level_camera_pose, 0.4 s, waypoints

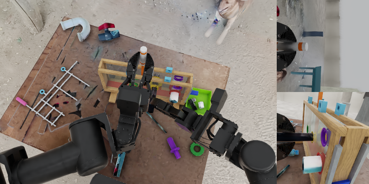R 59 733 271, -70 42 57, 46 88 -9, 19. L 13 575 353, 19 3 98, 98 0 -19, 18. Camera 845, 0 92 39, 100 0 0
R515683318430542557546588491019 L503644338519503598598500481018

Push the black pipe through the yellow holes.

R516683320430542557546588491000 L503644338519503598598500481000
